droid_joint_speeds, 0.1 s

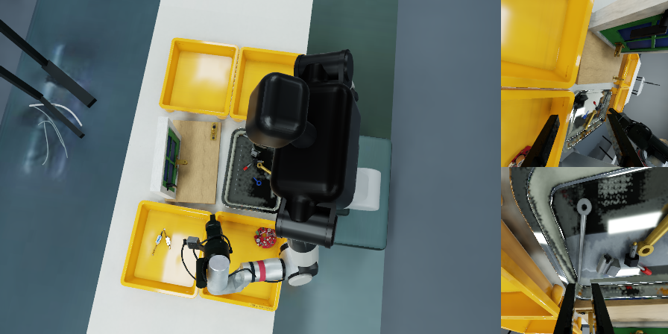R joints 3 -12 40 -130 23 92 137, 152 -128 66, 25 -11 -96, 20 98 -6, 16. L joints -11 23 29 -111 71 97 76, 269 247 144, 23 -67 -71, 24 -67 70, 63. Camera 127 276 1457, 3 -20 -98, -99 -14 0

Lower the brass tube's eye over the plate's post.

[-0.30, -0.06, 0.20, 0.07, -0.30, -0.02, -0.51, 0.75, 0.00, 0.00, 0.00, 0.00, 0.00, 0.00, 0.00, 0.01]
